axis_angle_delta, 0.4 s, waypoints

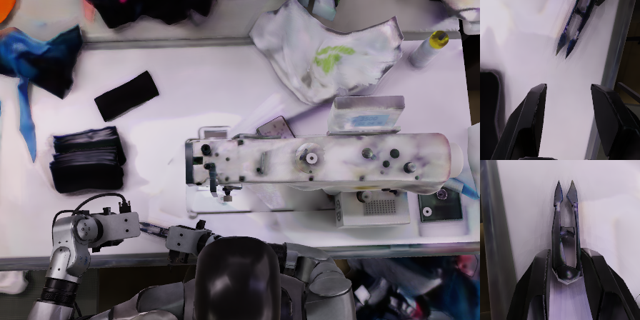R 116 169 14, 19 78 -59, 97 -25 -2, 22. L 129 269 98, 2 -26 -97, -99 -13 1, 36. Camera 125 8 1104, 15 0 -99, 0 -100 0

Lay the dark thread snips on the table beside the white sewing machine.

right position: 0.2 0.7 -0.2; rotation: 0.72 -0.69 0.08 1.9; gripper: 3.7
left position: 0.0 0.0 0.0; rotation: -0.45 -0.88 0.18 0.1; gripper: 3.6
